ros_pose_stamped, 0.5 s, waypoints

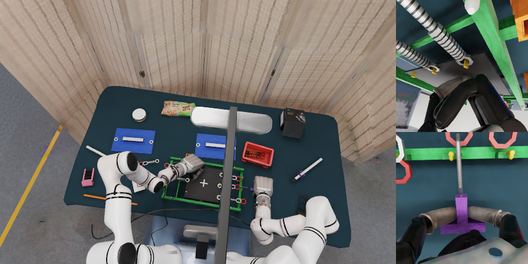R 336 -240 50, -1 3 -100, 100 -9 -1, 12, tips 14 97 113, 4 114 148, -8 77 94, -25 82 78, -43 75 77. L 372 44 60, -45 -42 -79, 80 -58 -14, 1, tips 13 98 104, 43 105 136, 34 76 79, 51 74 70, 61 80 51. Camera 14 26 1205, 46 3 -89, 10 -99 2
right_pose: {position: {x: 0.3362, y: -0.2396, z: 0.0502}, orientation: {x: -0.737, y: -0.676, z: -0.006, w: 0.011}}
right_gripper: {position: 0.0123}
right_thumb: {thumb_x: 0.0143, thumb_y: 0.0967, thumb_z: 0.1127}
right_index: {index_x: 0.0045, index_y: 0.1137, index_z: 0.1479}
right_middle: {middle_x: -0.0080, middle_y: 0.0775, middle_z: 0.0940}
right_ring: {ring_x: -0.0247, ring_y: 0.0817, ring_z: 0.0775}
right_little: {little_x: -0.0431, little_y: 0.0754, little_z: 0.0770}
left_pose: {position: {x: 0.3723, y: 0.0436, z: 0.0600}, orientation: {x: 0.833, y: 0.448, z: -0.312, w: 0.083}}
left_gripper: {position: 0.0008}
left_thumb: {thumb_x: 0.0132, thumb_y: 0.0982, thumb_z: 0.1039}
left_index: {index_x: 0.0429, index_y: 0.1053, index_z: 0.1365}
left_middle: {middle_x: 0.0342, middle_y: 0.0757, middle_z: 0.0788}
left_ring: {ring_x: 0.0510, ring_y: 0.0745, ring_z: 0.0699}
left_little: {little_x: 0.0608, little_y: 0.0804, little_z: 0.0512}

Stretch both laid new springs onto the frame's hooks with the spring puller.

right_pose: {position: {x: 0.3347, y: -0.2481, z: 0.0771}, orientation: {x: -0.737, y: -0.674, z: 0.047, w: -0.039}}
right_gripper: {position: 0.0000}
right_thumb: {thumb_x: 0.0143, thumb_y: 0.0967, thumb_z: 0.1129}
left_pose: {position: {x: 0.3723, y: 0.0438, z: 0.0599}, orientation: {x: 0.833, y: 0.448, z: -0.312, w: 0.083}}
left_gripper: {position: 0.0000}
left_thumb: {thumb_x: 0.0135, thumb_y: 0.0981, thumb_z: 0.1048}
left_index: {index_x: 0.0428, index_y: 0.1049, index_z: 0.1363}
